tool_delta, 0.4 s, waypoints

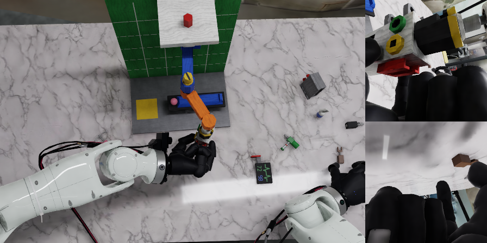R 463 1085 194, 3 65 76, -100 0 4, 34, tips -20 -133 199, -7 -172 193, -30 -137 94, -13 -136 82, 2 -128 80. L 52 966 244, 28 45 85, 95 2 -33, 33, tips -36 144 188, -25 178 183, -29 139 86, -18 136 76, 1 130 70. Camera 1124, 0 96 29, 100 0 0

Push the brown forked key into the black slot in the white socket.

R500501501500500500499t500500500i500500500 L503501497495500501467t500500500i500500500
